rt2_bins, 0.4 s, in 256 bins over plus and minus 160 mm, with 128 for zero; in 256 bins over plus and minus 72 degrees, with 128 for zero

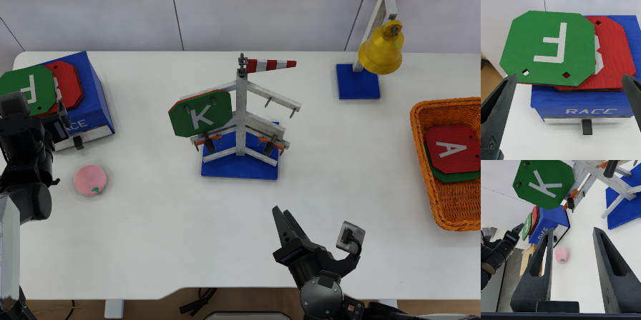R 249 -50 240, 92 35 -19, 2 -53 -85, 36. L 474 416 187, 86 29 -43, 32 -95 0, 96. Camera 39 25 1035, 36 0 -93, -1 -100 0

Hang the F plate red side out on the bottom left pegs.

0 128 128 128 128 128 128 159 125 144 125 148 131 116 52
